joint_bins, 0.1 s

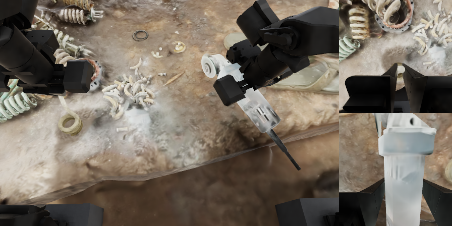R joints 29 103 71 -45 0 2, 328 -134 61, 20 10 -97, 44 -90 0, 54. L joints -2 86 70 -66 1 1, 285 299 131, 14 -2 -99, -5 -100 2, 6. Camera 5 61 539, 48 -1 -88, -2 -100 0

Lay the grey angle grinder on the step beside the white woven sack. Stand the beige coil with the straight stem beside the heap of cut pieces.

128 128 128 128 128 128 41 128 128 128 128 128 128 0
